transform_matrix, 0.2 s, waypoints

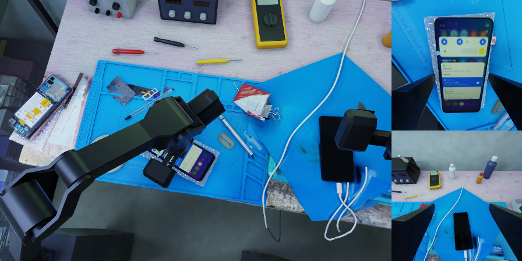R 352 -310 289, 78 1 -63, 1 -100 -1, 86. L 292 39 27, 1 0 -100, 93 -38 1, 85. Camera 121 -26 848, 27 4 -96, 15 -99 0
right matrix: 0.626 0.007 0.780 0.352 -0.003 -1.000 0.011 -0.310 0.780 -0.010 -0.626 0.289; gripper: 0.086
left matrix: 0.380 0.925 0.009 0.292 0.925 -0.379 -0.005 0.039 -0.001 0.010 -1.000 0.027; gripper: 0.085

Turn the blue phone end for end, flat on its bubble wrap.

right matrix: 0.625 0.007 0.780 0.352 -0.004 -1.000 0.011 -0.310 0.780 -0.010 -0.625 0.290
left matrix: 0.379 0.925 0.011 0.292 0.925 -0.379 -0.007 0.039 -0.002 0.013 -1.000 0.052; gripper: 0.086
